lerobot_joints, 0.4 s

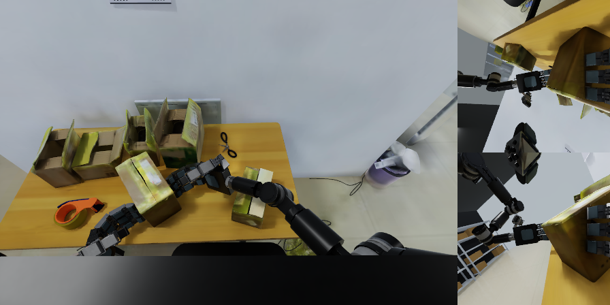R joints 115 -96 -99 -45 43 25 39, 381 162 201, -69 68 22, -10 -40 91, 114, tips -110 -42 144, -162 -173 126, -135 -193 122, -108 -212 119. L joints -69 -57 -14 96 74 -107 -39, 250 308 178, 34 -91 23, 57 0 -82, 114, tips -110 43 144, -159 172 127, -132 191 123, -107 212 120. Torso joints 27. Base. Head 0 54. Camera 42 2 860, 58 0 -81, 0 -100 0
{"right_j1.pos": 114.6, "right_j2.pos": -95.7, "right_j3.pos": -98.9, "right_j4.pos": -44.9, "right_j5.pos": 43.0, "right_j6.pos": 25.4, "right_j7.pos": 38.8, "right_grip.pos": 100, "right_thumb_x.pos": -109.8, "right_thumb_y.pos": -42.4, "right_thumb_z.pos": 143.5, "right_index_x.pos": -161.7, "right_index_y.pos": -173.2, "right_index_z.pos": 126.3, "right_middle_x.pos": -135.1, "right_middle_y.pos": -192.8, "right_middle_z.pos": 122.3, "right_ring_x.pos": -108.4, "right_ring_y.pos": -212.1, "right_ring_z.pos": 118.8, "left_j1.pos": -68.9, "left_j2.pos": -56.8, "left_j3.pos": -13.7, "left_j4.pos": 96.2, "left_j5.pos": 74.3, "left_j6.pos": -106.9, "left_j7.pos": -38.8, "left_grip.pos": 100, "left_thumb_x.pos": -109.7, "left_thumb_y.pos": 43.2, "left_thumb_z.pos": 143.5, "left_index_x.pos": -159.1, "left_index_y.pos": 171.7, "left_index_z.pos": 126.6, "left_middle_x.pos": -132.4, "left_middle_y.pos": 191.1, "left_middle_z.pos": 123.3, "left_ring_x.pos": -106.9, "left_ring_y.pos": 211.9, "left_ring_z.pos": 119.5, "t1.pos": 26.8, "forward.pos": 0.0, "left.pos": 0.0, "turn_left.pos": 0.0, "pan.pos": 0.0, "tilt.pos": 54.3}

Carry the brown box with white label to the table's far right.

{"right_j1.pos": 105.3, "right_j2.pos": -100.5, "right_j3.pos": -93.2, "right_j4.pos": -53.1, "right_j5.pos": 30.2, "right_j6.pos": 20.9, "right_j7.pos": 44.8, "right_grip.pos": 100, "right_thumb_x.pos": -109.8, "right_thumb_y.pos": -42.4, "right_thumb_z.pos": 143.5, "right_index_x.pos": -161.7, "right_index_y.pos": -173.2, "right_index_z.pos": 126.2, "right_middle_x.pos": -135.1, "right_middle_y.pos": -192.7, "right_middle_z.pos": 122.4, "right_ring_x.pos": -108.3, "right_ring_y.pos": -212.1, "right_ring_z.pos": 119.3, "left_j1.pos": -69.2, "left_j2.pos": -50.9, "left_j3.pos": -10.8, "left_j4.pos": 97.5, "left_j5.pos": 75.1, "left_j6.pos": -103.0, "left_j7.pos": -41.2, "left_grip.pos": 100, "left_thumb_x.pos": -109.1, "left_thumb_y.pos": 43.4, "left_thumb_z.pos": 143.5, "left_index_x.pos": -159.1, "left_index_y.pos": 171.7, "left_index_z.pos": 126.6, "left_middle_x.pos": -132.4, "left_middle_y.pos": 191.1, "left_middle_z.pos": 123.1, "left_ring_x.pos": -106.9, "left_ring_y.pos": 211.9, "left_ring_z.pos": 120.1, "t1.pos": 26.8, "forward.pos": 0.0, "left.pos": -0.1, "turn_left.pos": 0.0, "pan.pos": 0.0, "tilt.pos": 54.2}
